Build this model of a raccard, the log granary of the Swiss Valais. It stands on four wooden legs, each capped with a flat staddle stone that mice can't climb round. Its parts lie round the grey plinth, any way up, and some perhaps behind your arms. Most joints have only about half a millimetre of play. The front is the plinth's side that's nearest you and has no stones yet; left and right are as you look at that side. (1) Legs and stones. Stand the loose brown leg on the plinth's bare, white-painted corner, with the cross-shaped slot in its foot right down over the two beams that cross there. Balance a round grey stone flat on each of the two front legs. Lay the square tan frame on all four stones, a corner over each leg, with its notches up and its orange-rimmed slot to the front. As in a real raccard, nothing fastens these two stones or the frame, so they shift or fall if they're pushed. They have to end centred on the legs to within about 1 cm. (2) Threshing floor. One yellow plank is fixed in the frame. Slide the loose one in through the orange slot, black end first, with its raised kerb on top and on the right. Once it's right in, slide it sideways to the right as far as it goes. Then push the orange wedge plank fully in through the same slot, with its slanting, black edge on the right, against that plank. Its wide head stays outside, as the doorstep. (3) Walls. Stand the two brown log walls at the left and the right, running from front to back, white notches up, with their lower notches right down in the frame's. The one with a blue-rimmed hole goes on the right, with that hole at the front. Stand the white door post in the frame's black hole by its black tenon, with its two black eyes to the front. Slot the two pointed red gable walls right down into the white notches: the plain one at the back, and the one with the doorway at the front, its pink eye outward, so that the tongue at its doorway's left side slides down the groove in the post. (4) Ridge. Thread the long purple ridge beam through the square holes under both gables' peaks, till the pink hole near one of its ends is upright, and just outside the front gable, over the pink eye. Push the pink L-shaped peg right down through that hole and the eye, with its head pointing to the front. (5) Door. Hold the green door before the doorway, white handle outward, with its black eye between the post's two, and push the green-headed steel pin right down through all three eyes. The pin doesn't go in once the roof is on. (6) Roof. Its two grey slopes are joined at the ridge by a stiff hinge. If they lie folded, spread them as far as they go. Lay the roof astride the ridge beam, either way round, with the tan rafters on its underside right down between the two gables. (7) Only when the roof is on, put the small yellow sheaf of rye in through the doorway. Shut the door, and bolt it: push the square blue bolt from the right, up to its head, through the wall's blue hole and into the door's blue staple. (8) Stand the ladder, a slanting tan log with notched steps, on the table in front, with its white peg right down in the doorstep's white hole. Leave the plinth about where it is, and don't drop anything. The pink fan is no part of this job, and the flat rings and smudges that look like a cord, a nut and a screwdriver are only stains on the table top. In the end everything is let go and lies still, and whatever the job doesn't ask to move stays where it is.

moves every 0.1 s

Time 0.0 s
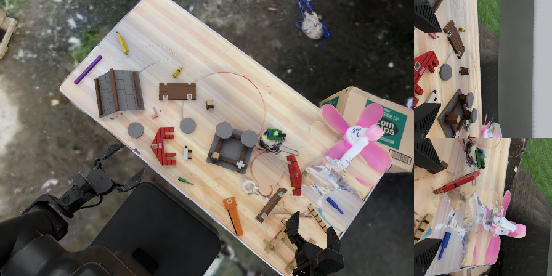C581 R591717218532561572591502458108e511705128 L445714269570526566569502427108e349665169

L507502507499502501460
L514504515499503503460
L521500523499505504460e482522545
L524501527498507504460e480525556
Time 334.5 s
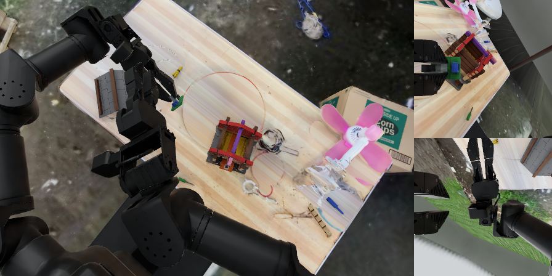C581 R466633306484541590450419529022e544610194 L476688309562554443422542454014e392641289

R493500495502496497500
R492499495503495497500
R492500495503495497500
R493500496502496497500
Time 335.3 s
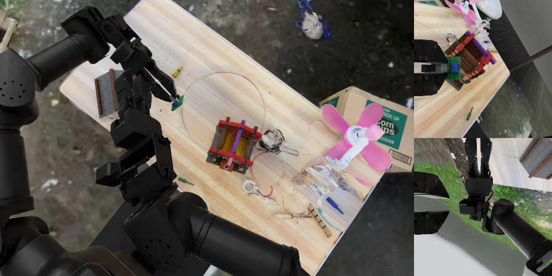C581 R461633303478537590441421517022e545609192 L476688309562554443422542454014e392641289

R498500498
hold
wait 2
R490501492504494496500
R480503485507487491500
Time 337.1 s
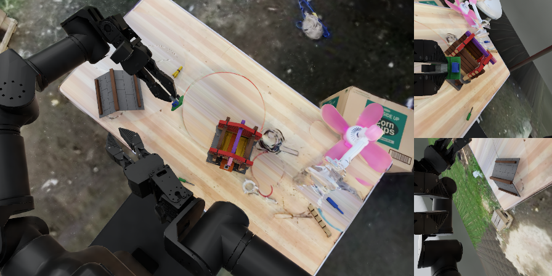C581 R447653272436544564423464447022e553602178 L476688309562554443422542454014e392641289

R513527485500487487500e501498497
R513527486500487487500
R514529486499487487500
R515529486498487486500
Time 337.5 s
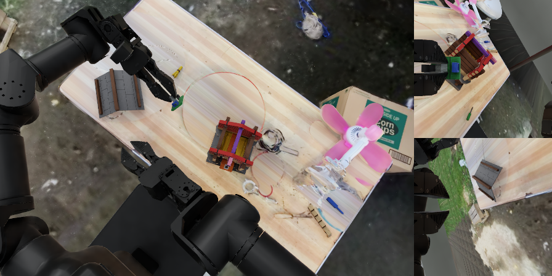C581 R452665265434557550430478432022e552600178 L476688309562554443422542454014e392641289

R516530487497488486500
R516529488497488486500
R510519493498493491500
R511519494498494491500e496501506
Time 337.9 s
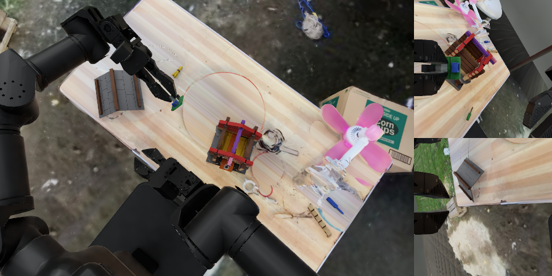C581 R458675261439569538437487423022e549597180 L476688309562554443422542454014e392641289

R515527489497491488500e495501509
R510520492498493492500
R511521491497494491500
R515528489496493488500
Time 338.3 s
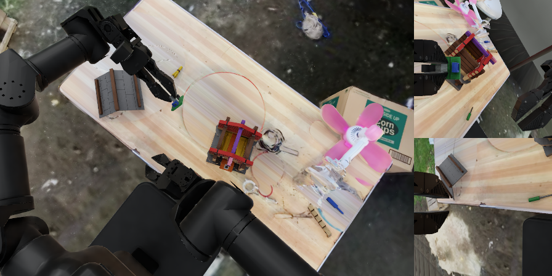C581 R463685256446579529444492417022e547597183 L476688309562554443422542454014e392641289

R513524491497494490500
R513524491496495490500
R516528489496495488500
R515528489496495489500e494507512
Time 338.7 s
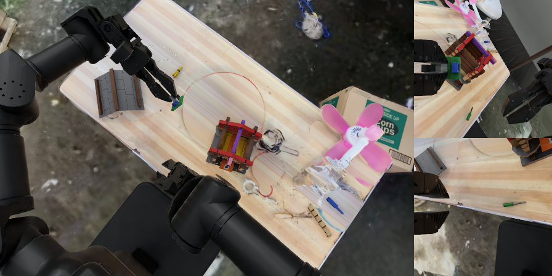C581 R469696252458588521450497414022e542596187 L476688309562554443422542454014e392641289

R515529488496496489500e496511513
R512530488496496490500
R513531487495496490500
R509521492497498494500
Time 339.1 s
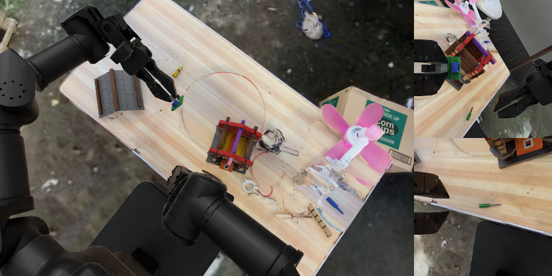C581 R475706248469594515454499411022e540599192 L476688309562554443422542454014e392641289

R506523494497498494500e497516512
R507531493497498492500e494522518
R503535491496497492500
R502521495497498495500
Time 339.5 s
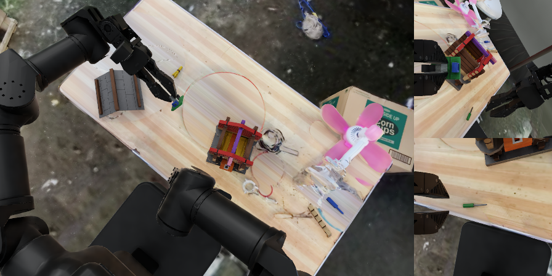C581 R478718246480597510456500410022e537606198 L476688309562554443422542454014e392641289

R499519499e500522509
R497521502e504528508
R492521499
R493517500
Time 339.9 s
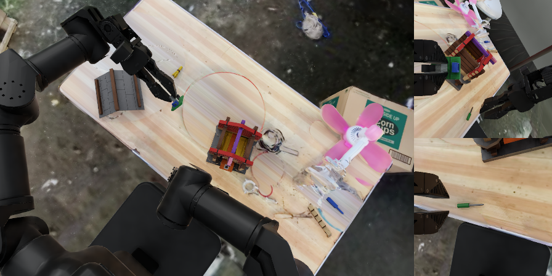C581 R477725246481598509456500410022e537613201 L476688309562554443422542454014e392641289

R495513500
R497511500e503521504
R498510501e504523503
R495509500
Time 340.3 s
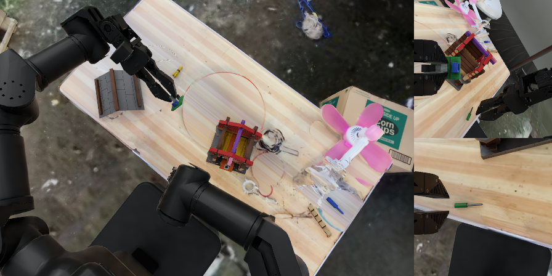C581 R477730246481598509456500410022e537619202 L476688309562554443422542454014e392641289

R496508500
R497507501
R497508500e501518502
R498506500e502518501
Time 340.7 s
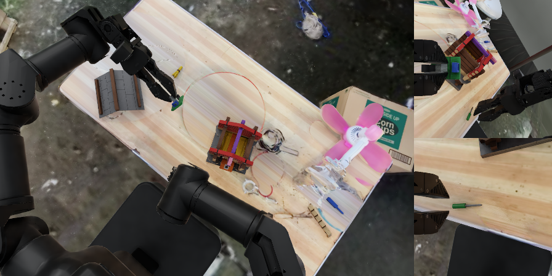C581 R476732247482598509456500410022e538623203 L476688309562554443422542454014e392641289

R496503499
R498500501
hold
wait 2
R497510501500498499500
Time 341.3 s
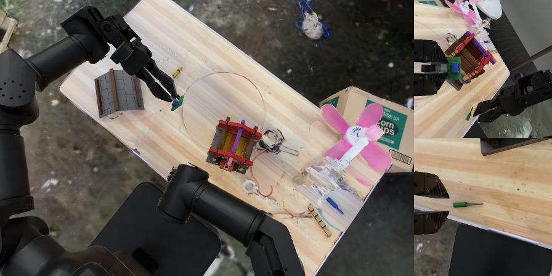C581 R476733247481598509457500410022e538626203 L476688309562554443422542454014e392641289

R494519503500496499500
R494515499499497500500
R497513499500498500500e501518500
R497514501e501521500
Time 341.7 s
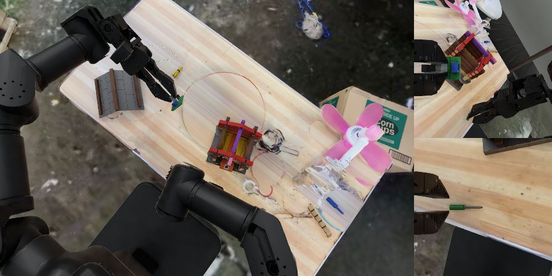C581 R475738248482598509460502408022e536630204 L476688309562554443422542454014e392641289

R494514498
R496511500499499501500
R497509500
R498508499e500515499
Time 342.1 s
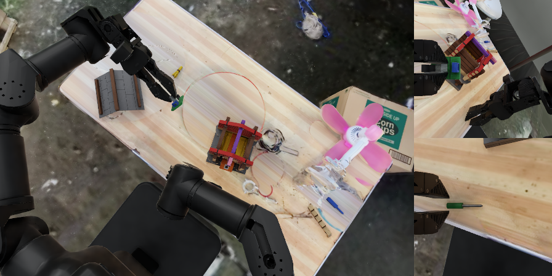C581 R474743248482598508461501408022e535635205 L476688309562554443422542454014e392641289

R498508499e501518498
R495508499
R496507500
R498505500
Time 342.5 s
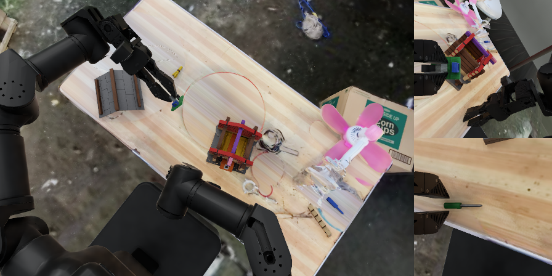C581 R473745248481598508461500408022e535639205 L476688309562554443422542454014e392641289

R499503499
Re501507498
R499501499500500500478e501507498
R497500499500500500478
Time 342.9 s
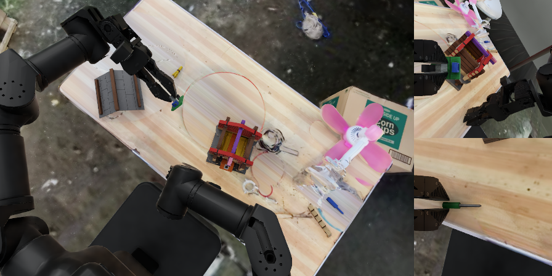C581 R473746248482598508461500408012e536641204 L476688309562554443422542454014e392641289

R498500499500499500486
R498500499500499501490
R499500500500500500490
R500500500500500500490
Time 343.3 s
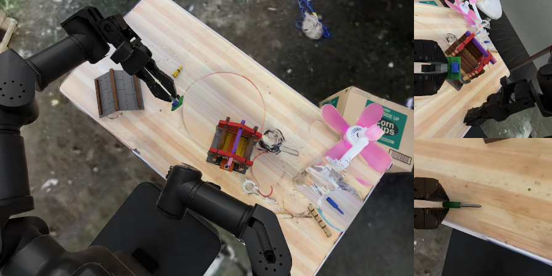C581 R473746248481598508461500408010e536641204 L476688309562554443422542454014e392641289

hold
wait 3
R500489500
R501478500501501500490
R503468506507506504490
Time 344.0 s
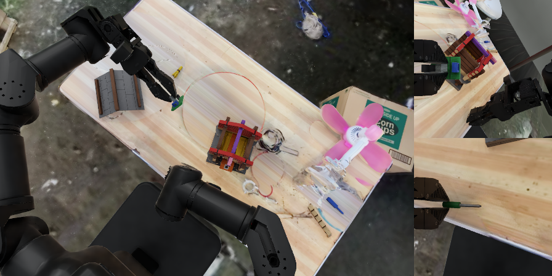C581 R473740249480597511460502409010e538639203 L476688309562554443422542454014e392641289

R504464510513510507490
R504467512513511508490
R500471511512511509490
R497473514513512509490e519517476
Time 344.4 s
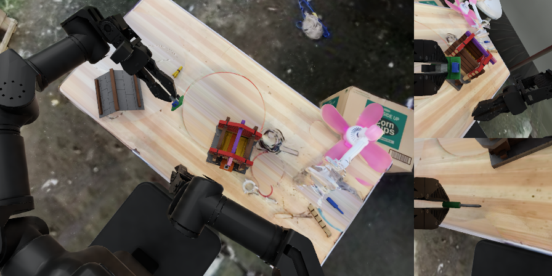C581 R475728254474592530446513417010e548640194 L476688309562554443422542454014e392641289

R495475514512513509490e515519479
R491476514511513509490
R492476515512512509490
R491476515512512509490
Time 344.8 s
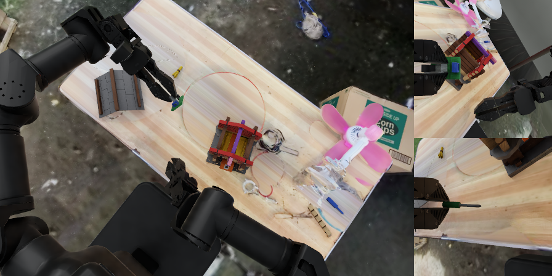C581 R473718261472580552430520431010e554646186 L476688309562554443422542454014e392641289

R492477514511513508490
R492478513511513508490
R493479513512512508490
R495480511512512508490
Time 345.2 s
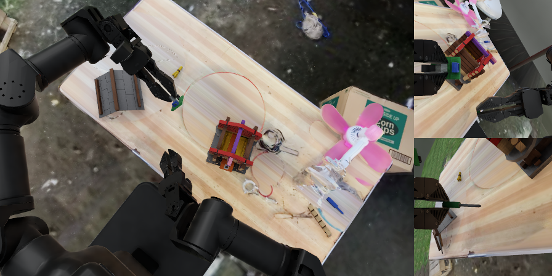C581 R470708268476566571416522451010e555653181 L476688309562554443422542454014e392641289

R497480510512513507490
R501482507512513507490
R502483505512512507490
R509486501513512505490
